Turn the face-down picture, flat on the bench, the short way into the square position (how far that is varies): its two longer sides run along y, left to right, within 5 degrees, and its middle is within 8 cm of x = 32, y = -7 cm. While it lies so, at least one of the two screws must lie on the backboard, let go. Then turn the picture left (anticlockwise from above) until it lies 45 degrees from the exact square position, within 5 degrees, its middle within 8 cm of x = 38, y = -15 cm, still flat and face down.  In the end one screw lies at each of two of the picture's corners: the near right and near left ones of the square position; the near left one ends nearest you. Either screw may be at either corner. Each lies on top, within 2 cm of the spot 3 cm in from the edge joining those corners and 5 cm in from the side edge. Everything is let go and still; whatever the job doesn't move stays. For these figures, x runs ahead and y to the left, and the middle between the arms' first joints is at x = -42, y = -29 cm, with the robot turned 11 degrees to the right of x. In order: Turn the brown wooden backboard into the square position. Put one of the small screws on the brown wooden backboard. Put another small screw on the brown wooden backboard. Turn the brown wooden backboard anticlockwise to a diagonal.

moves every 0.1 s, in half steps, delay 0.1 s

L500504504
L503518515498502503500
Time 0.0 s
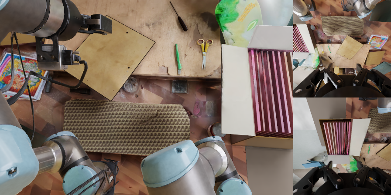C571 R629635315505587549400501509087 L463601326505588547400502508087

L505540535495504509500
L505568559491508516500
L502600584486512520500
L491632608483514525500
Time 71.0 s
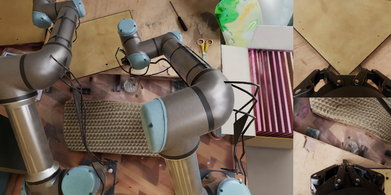C571 R476741375500600499405500470000 L377744429500600500453500412088

R531498543502484501500 L497502477500482500500
R528498544502484501500 L497502477500482500500
R528498544502484501500 L497502477500482500500
R527498546500484500500 L500500477500482500500
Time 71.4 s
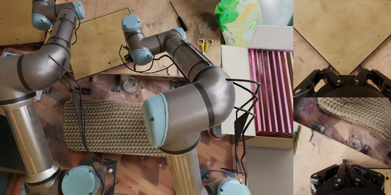C571 R480741379500600500407500463000 L376744427500600500460500408088

R527498546500484500500 L500500477500484500500
R527498546500482500500 L500500477500484500500
R527498546500482500500 L501500475500484500500
R527498546500484500500 L500500477498484499500
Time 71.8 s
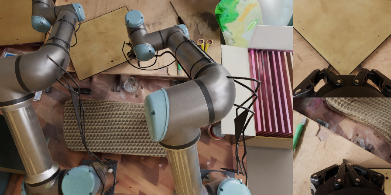C571 R483741384500600499410500457000 L377744424500600500466500406088

R527498546500484500500 L502500476498482499500
R524498546500484500500 L502502476498482499500
R524498546502484501500 L505502475500482500500
R523498548502482501500 L505500475500482500500
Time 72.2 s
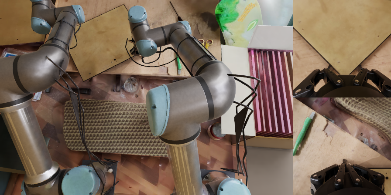C571 R486741389500600499413500451000 L377744422500600500473500404088

R523498548502482501500 L505502475500482500500
R523500548500482500500 L505500475500482500500
R522500545500484500500 L507500476500484500500
R521500547500484500500 L509500477500484500500
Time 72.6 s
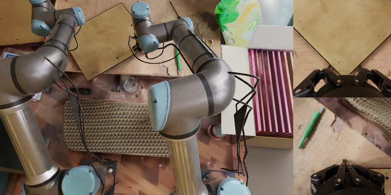C571 R488741395500600500417500444000 L377744419500600500480500402088

R521498547500484500500 L511500476500484500500
R520498549500484500500 L511502476500484500500
R520498549500482500500 L511500476501484498500
R520498549500482500500 L511502476501482498500
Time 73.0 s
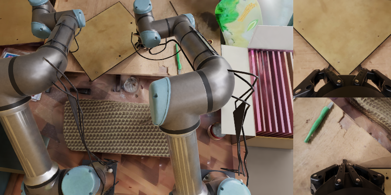C571 R491741400500600499421500439000 L378744416500600500487500401088

R520498549502482501500 L512502475500482500500
R518498545502484501500 L511500476500484500500
R517498547502484501500 L513500477498484499500
R517498547500484500500 L514500476498484499500
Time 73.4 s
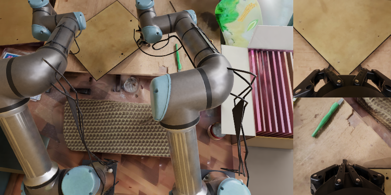C571 R493741405500600500426500433000 L379744413500600500494500400088

R516500548500484500500 L516500477500484500500
R516500548500482500500 L517502475500482500500
R515500550500482500500 L518502476500482500500
R515498550500482500500 L518502476500482500500
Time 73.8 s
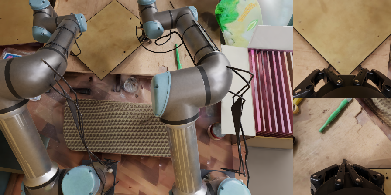C571 R494741411500600500431500428000 L381744411500600500501500400088

R515498546500484500500 L516502477500484500500
R513498545500484500500 L515500478500486500500
R513498542500486500500 L516500479500486500500
R509498533500490500500 L512500484500490500500
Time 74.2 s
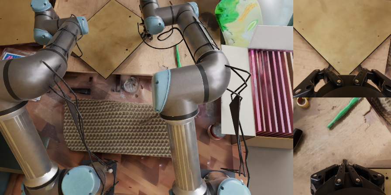C571 R496741416500600499436500423000 L383744408500600500508500400088

R506500522502492501500 L509500489498492499500
R511494509 L496494491
R514488499 L483488493
R521480491 L473484494
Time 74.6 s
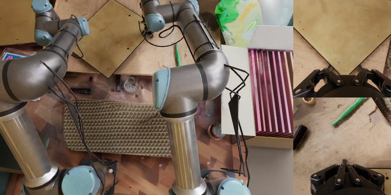C571 R497741419500600500439500421000 L384744407500600500512500401088

R523474488 L465478493
R519464490500500500540 L470470496501500494500
R516458493500500500540 L477462496503500490500
R512452495500502500540 L485456498504500486500
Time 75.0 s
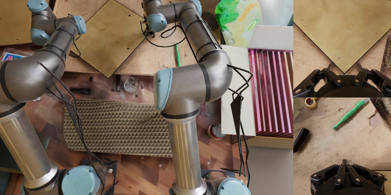C571 R499739418500600500439500421000 L381742406501600500512500401088

R508448498500502500540 L489452498503500483500
R507446500500500500537 L494450499504500481500
R506444501502500501523 L496450500502500480500
R506448501502500501509 L497456498503500483500
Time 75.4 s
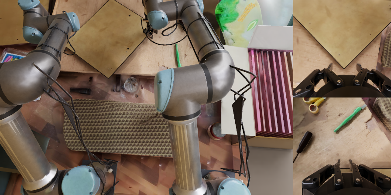C571 R500734417500600499439499421037 L379736406507600501512500401088

R504448500502500501540 L497454498501500482500
R504448500502500501540 L497454498504500481500
R503446502502500501540 L497452498502500480500
R503444502500500500540 L496450500502500480500
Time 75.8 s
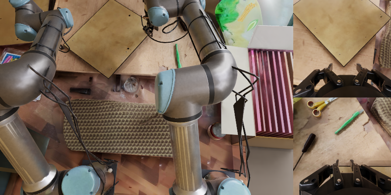C571 R500729416500600499439500421047 L379731406515599502512500401088

R503442502500500500537 L496450500502500480500
R504442500500500500523 L496448500502500480500
R504448500502500501509 L497454498503500483500
R506460501 L497466498503500488500
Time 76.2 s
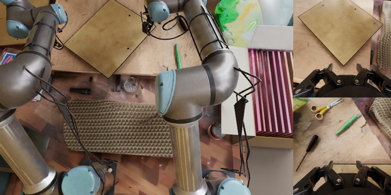C571 R500723416500600499439499421084 L379725406523597503512500401088

R505472503 L497478498502500492500
R503480502 L498486499
R502486504 L498492499
R502488504 L498496499
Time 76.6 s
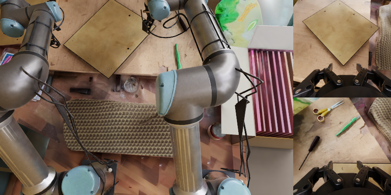C571 R501720416500600499439499421087 L379722406527596504512500401088

R502490504
R501492503
R502494501
hold
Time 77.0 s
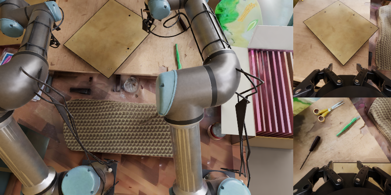C571 R501719417500600500439500421087 L379722406527596504512500401088

hold
hold
hold
hold
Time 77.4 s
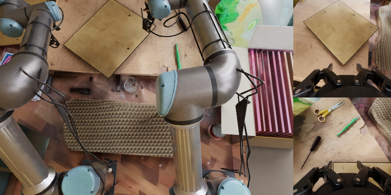C571 R501718417500600500439500421087 L379722406527596504512501401088

R500504500
hold
hold
hold
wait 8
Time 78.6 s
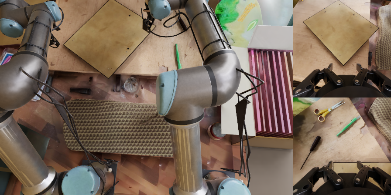C571 R501718417500600500439500421087 L379722406527596504512500401088

hold
hold
hold
hold
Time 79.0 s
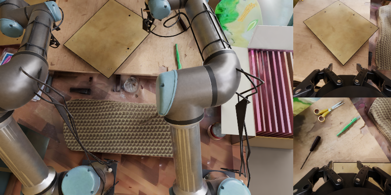C571 R501718417500600500439500421087 L379722406527596504512500401088

done
